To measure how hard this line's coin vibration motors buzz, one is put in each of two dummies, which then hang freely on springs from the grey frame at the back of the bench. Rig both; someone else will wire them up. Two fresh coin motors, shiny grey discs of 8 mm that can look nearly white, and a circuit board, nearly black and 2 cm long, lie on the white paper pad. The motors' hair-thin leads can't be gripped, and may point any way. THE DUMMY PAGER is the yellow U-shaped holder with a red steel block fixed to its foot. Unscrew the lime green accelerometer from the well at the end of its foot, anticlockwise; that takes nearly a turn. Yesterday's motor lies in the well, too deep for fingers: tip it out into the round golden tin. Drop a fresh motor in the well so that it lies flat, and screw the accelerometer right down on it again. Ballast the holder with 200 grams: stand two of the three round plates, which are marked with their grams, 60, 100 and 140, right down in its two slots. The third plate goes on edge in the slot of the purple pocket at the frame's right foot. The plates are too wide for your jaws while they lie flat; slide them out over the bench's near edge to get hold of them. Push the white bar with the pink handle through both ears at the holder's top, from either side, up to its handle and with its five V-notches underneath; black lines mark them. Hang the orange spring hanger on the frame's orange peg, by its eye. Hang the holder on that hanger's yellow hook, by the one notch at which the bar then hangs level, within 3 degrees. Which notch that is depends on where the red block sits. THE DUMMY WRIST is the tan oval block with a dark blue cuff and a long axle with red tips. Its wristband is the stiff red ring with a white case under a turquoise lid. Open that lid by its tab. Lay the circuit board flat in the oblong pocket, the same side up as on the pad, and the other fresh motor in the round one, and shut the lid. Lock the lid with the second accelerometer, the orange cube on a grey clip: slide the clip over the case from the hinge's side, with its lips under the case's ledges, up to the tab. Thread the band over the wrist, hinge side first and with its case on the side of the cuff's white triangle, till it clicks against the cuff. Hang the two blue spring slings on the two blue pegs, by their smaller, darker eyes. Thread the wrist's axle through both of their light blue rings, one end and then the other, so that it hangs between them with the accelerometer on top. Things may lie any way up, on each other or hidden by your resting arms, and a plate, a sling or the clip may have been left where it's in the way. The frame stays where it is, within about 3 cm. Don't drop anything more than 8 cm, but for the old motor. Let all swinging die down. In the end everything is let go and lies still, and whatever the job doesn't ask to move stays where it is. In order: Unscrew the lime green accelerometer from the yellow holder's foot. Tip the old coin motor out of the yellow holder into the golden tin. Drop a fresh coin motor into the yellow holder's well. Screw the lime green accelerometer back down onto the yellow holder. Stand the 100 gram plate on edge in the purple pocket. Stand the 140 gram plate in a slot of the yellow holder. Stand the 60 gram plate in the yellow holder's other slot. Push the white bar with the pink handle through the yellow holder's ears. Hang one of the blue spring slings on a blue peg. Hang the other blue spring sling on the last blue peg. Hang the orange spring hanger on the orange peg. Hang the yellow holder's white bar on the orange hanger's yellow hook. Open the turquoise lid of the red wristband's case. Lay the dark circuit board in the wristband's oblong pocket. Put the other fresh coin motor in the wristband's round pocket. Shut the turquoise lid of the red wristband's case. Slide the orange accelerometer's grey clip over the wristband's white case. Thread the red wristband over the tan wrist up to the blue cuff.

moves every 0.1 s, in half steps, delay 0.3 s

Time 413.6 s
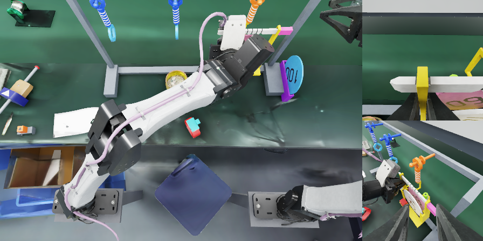C572 R575584338428538558561497579031 L530625354498539592600500503007

L515530525494508503493
L514526526494508503493
L511530521496506504493
L509536514495506506493
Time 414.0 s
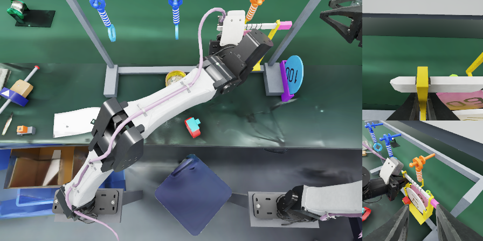C572 R575584338428538558561497579031 L531625357497538592600499504007

L510542509495508506493
L512544508495508506493
L512542508493508505493
L510542507493508505493
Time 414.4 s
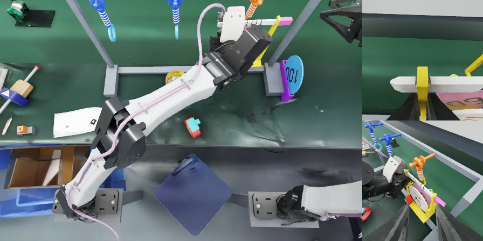C572 R575584338428538558561497579031 L531624360497537593600498504007

L510542507494508503493
L510540507494506503493
L510542507493506505493
L509538505493506505493
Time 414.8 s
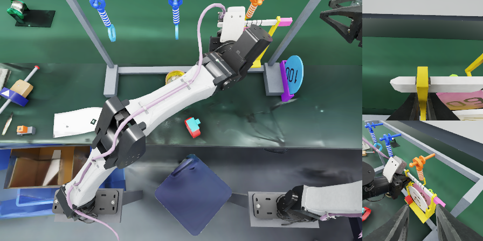C572 R575584338428538558561497579031 L531624360498538593600498503007

L507530504496504504493
L504512501
hold
L501490499
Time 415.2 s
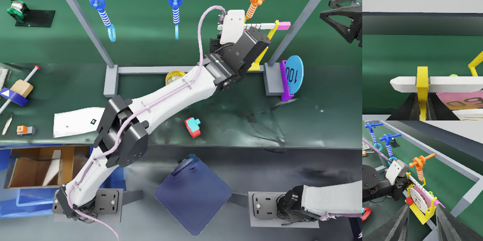C572 R575584338428538558561497579031 L532629360499540592600500501007

L501492499
L500492497
L499492499
L499494499
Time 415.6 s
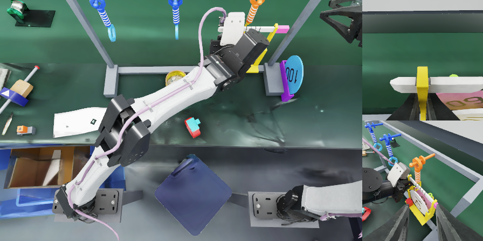C572 R575584338428538558561497579031 L532631361499541591600501500007

L499494499
L499494499
L499494499
L499494499
L500498497
L500502497
L499508499
L497508500
L497508500
L500508500
L500510500
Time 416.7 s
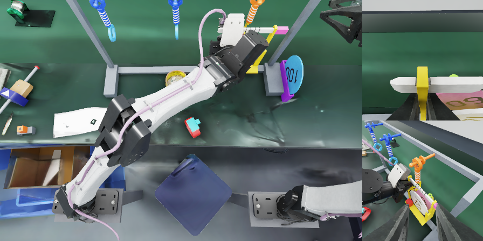C572 R575584338428538558561497579031 L532632361499541591600501500007

L497512500
L496514499
L496518499
L494516497
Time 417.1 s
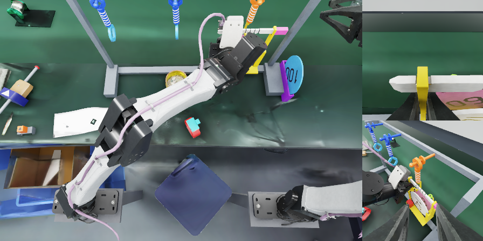C572 R575584338428538558561497579031 L532634361500540592600500500007

L494514497
L493514496496498504493
L493514496496498504493
L493514496496498504493
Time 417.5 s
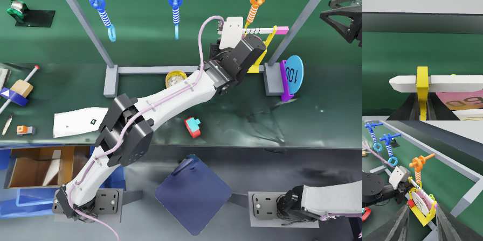C572 R575584338428538558561497579031 L533634361500538592600498501007

L493514496495498506493
L493514496496498504493
L493514496496498504493
L494514497496500504493
L496512496495500506493
L497512497496500504493
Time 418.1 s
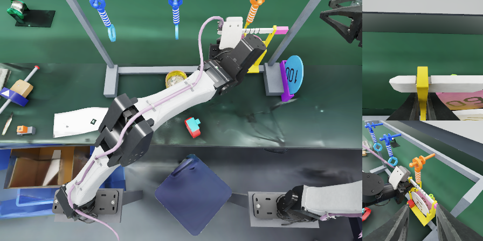C572 R575584338428538558561497579031 L532634361500538592600498501007

L498510496496502504493
L499508499
L499508499
L500508497
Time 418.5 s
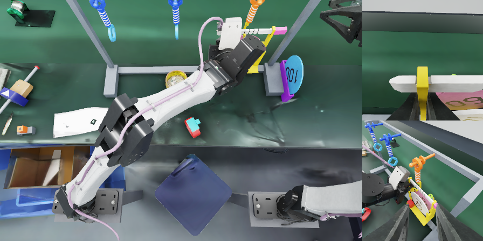C572 R575584338428538558561497579031 L532635361499539592600498502007

L500506497
L501506499
L501506499
L501506499
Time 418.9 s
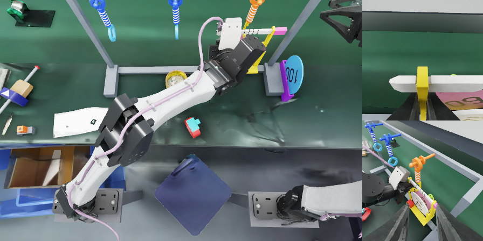C572 R575584338428538558561497579031 L532635361499539592600498502007

L503504497
L503504497
L501504499
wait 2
L501504499
hold
L500502500499500501514
L499502499499500501514
L499502499499500501512
L500508500
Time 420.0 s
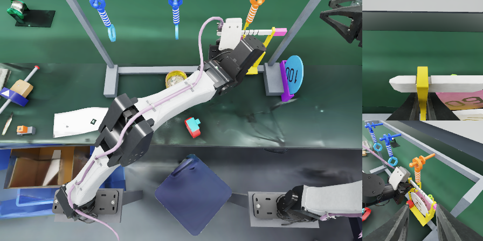C572 R575584338428538558561497579031 L532635361499540592600499501008

L500516500
L500518500
L500518500
L500518500
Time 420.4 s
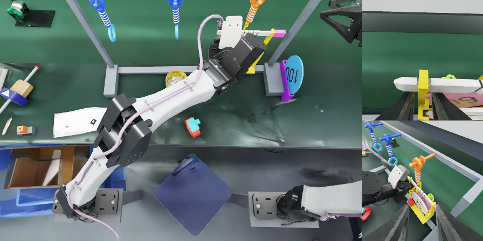C572 R575584338428538558561497579031 L532633361500539592600498501020

L500516500
L500514500
L501514501
L501514501
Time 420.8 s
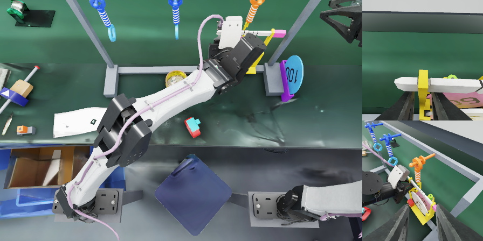C572 R575584338428538558561497579031 L532633361500539592600498501020

L501512501
L501514501
L501514501
L501514501
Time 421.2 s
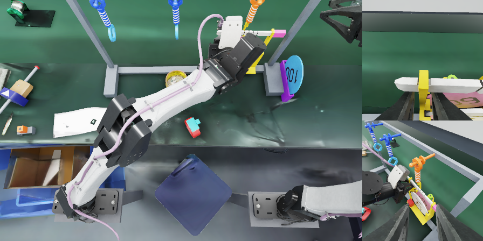C572 R575584338428538558561497579031 L532633361499539592600498501020

L500512500
L500508500
hold
hold
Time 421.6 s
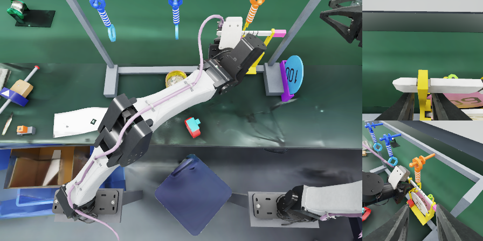C572 R575584338428538558561497579031 L532634361499540592600499501020

hold
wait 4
R494508495500492500469 L501492493501500499500
R487514491500486503469 L502482486
R463536472500470506487 L502466474506500497500
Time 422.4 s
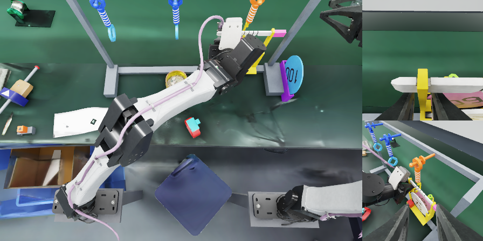C572 R575584338428538558561497579031 L532635361499540592600499501020

R439554455499456510500 L500448465507500495500
R412578433499448513500 L499434445505500494500
R390596419499442516500 L498408431509498490500
R384604413501444514500 L480402427508494485510
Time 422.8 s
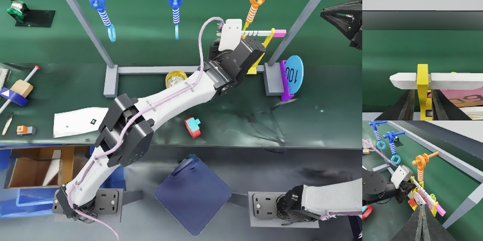C572 R574586337424538553556497583000 L532637360499541591600501501020

R387592410508448515500 L460416425502488486510
R393586413513454515500 L419454437489478482506
R399586418516456515500 L386488444478468480500
R408590429519460515500 L357514445469462477500
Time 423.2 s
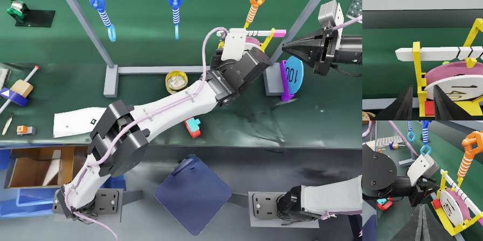C572 R558605327411535528532505595000 L533633350501541591600499499027

R415596439519462515500 L346524443465460473500
R426608448515464516500 L336528445460458469500
R433618455511466515500 L337530441459458468500
R445626463509468514500 L343532438457458466500
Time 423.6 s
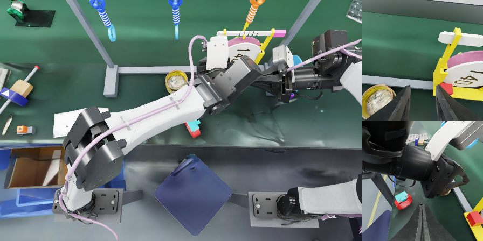C572 R541622314405531507509506599000 L519634340494551586599492512030

R452624464511470515500 L348536432457460466500
R463612472511472515500 L350540430456460468500
R472602474509476514500 L351544429456460468500
R475572480509482511500 L355544427455460469500
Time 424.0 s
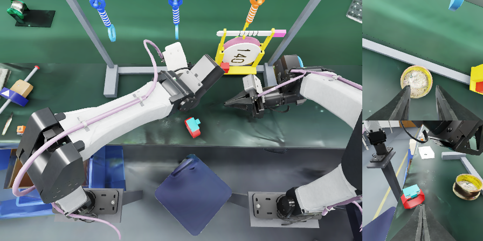C572 R531643307404527489490505599000 L493640333485568572592484535030

R474544481509486511500 L357544426455462469500
R468516484506492511500 L361544424455464469500
R464506486502496510500 L362544423455466469500
R470500486499500507500 L366544421455468469500
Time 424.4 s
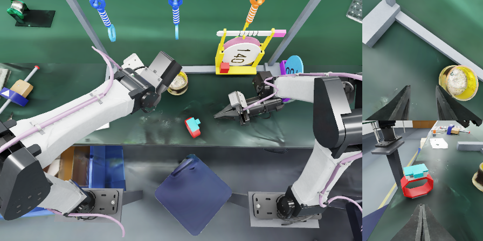C572 R526661303405524478478502597000 L469649325481584551579482558030

R475498486495502506500 L370544419456470471500
R485488492495502506500 L378544420456474471500
R491480498497502506500 L385542422456476471500
R496478496497502506500 L403536428461482475500
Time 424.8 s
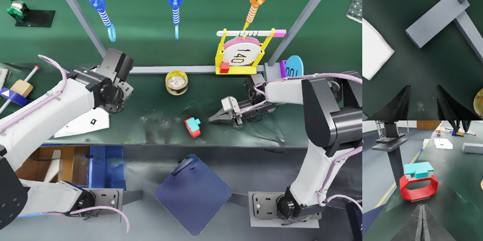C572 R522665301406523475474498597000 L444657317485595529560485579030

R497478492497500506500 L421538433464486478500
R497480489496500504500 L462540444471498484500
R498480487495500506500 L491536454478504488500
R498484487496500504500 L510530466485508492500
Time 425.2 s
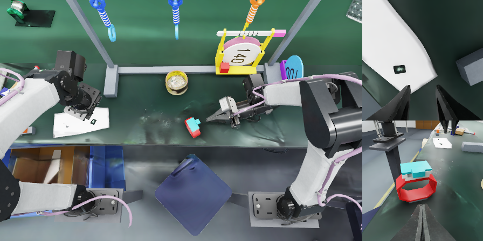C572 R520665302406523477476498597000 L422663310494599511541492591030

R498490493 L510526477491506495500
R500496494 L506520481494504495500
L505516483494502497500
L505508483
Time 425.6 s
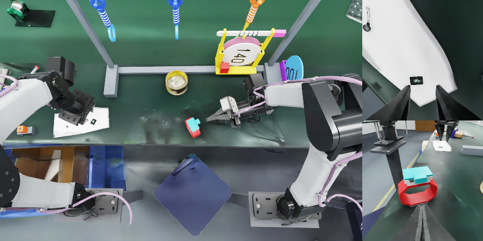C572 R520663301405521477476498597000 L418669306499600502540498592030

L505504483494502497500
L505502480494502497500
L505502480494502497500
L505502477493502499500
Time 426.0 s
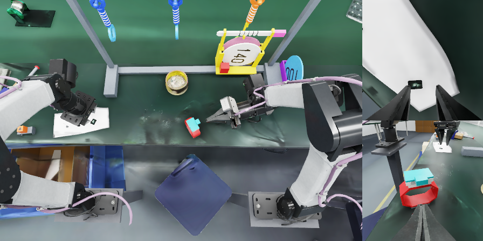C572 R520662301405520477476499597000 L418671306499600503540498591030

L503500479493502499500
L503500481493502499500
L504498484
L504498487
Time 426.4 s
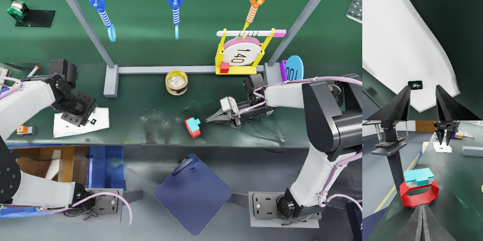C572 R520662301405520476476499597000 L418672306499600503541498591030

L502496491
L501496496
L500496500
L500496503
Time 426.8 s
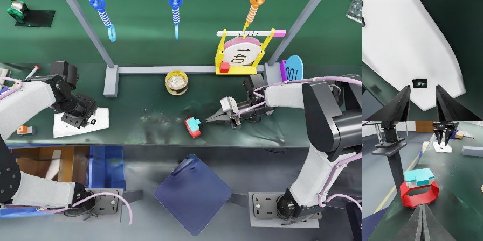C572 R520662301405520476476499597000 L418672304500600500541500591030

L500496503
L500496503
L500498503
hold
hold
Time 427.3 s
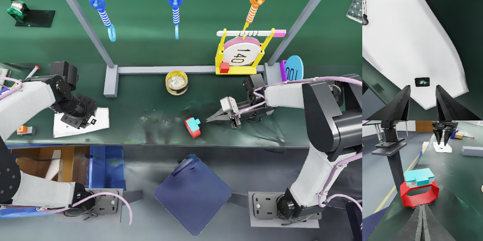C572 R520662301405520476476499597000 L419672303500600499541501591030

hold
R491502498
R484502496
R476502497500498500500
R469500501
R469502504
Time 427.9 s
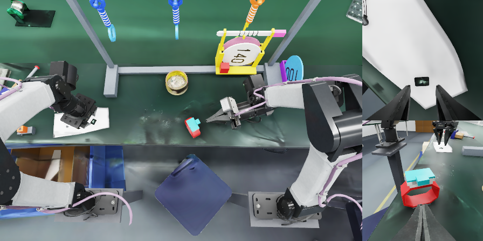C572 R520663300405520476476500597000 L419672303500600500541500591030

R468502503
R472500510
R477498514
R485498516
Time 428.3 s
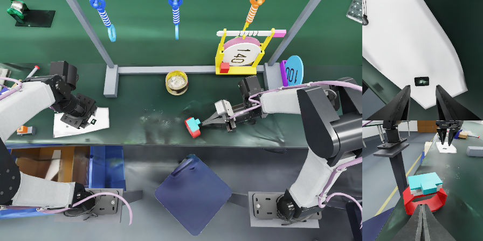C572 R516663298406520474474501597000 L419672303500600500541500591030

R492498515
R495492512
R496484510
R495476509
